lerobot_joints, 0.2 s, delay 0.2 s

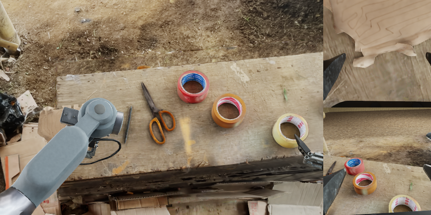R joints -101 62 71 135 41 -34 -23, 417 -322 275, 92 26 -28, 27 -96 -1, 101. L joints -3 -50 51 -82 -151 -26 -77, 565 247 15, 21 18 -96, 93 -34 14, 101. Camera 112 93 1192, 41 -6 -91, -14 -99 0
{"right_j1.pos": -100.5, "right_j2.pos": 62.0, "right_j3.pos": 70.6, "right_j4.pos": 135.1, "right_j5.pos": 41.2, "right_j6.pos": -33.6, "right_j7.pos": -23.2, "right_grip.pos": 100, "left_j1.pos": -2.9, "left_j2.pos": -49.8, "left_j3.pos": 51.3, "left_j4.pos": -82.0, "left_j5.pos": -151.3, "left_j6.pos": -26.1, "left_j7.pos": -76.6, "left_grip.pos": 100}

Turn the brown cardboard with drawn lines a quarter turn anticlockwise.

{"right_j1.pos": -100.5, "right_j2.pos": 62.0, "right_j3.pos": 70.6, "right_j4.pos": 135.1, "right_j5.pos": 41.2, "right_j6.pos": -33.6, "right_j7.pos": -23.2, "right_grip.pos": 100, "left_j1.pos": -5.6, "left_j2.pos": -47.8, "left_j3.pos": 54.2, "left_j4.pos": -86.0, "left_j5.pos": -147.0, "left_j6.pos": -20.0, "left_j7.pos": -81.5, "left_grip.pos": 100}
